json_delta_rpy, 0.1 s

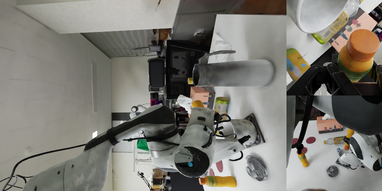R 542 -174 163, 80 41 -43, 0 73 69, 47. Camera 102 -614 386, 81 58 7, 5 6 -100

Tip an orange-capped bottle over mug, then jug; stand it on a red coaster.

{"arm": {"position": {"x": 1.4, "y": -2.3, "z": 3.9}, "rotation": {"roll": -0.1, "pitch": 3.8, "yaw": 1.6}, "grip": 0.09}}
